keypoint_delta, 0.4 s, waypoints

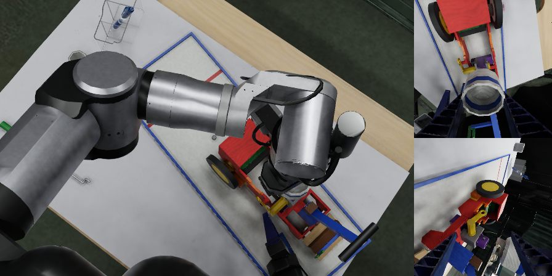R 123 1088 99, -30 46 84, -40 -85 33, 89. L 153 1010 177, 6 100 -4, 86 -4 50, 60. Camera 1197, 0 97 24, 100 0 0

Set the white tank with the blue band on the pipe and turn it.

R500500500502504498498497501 L491509509483497455546499513
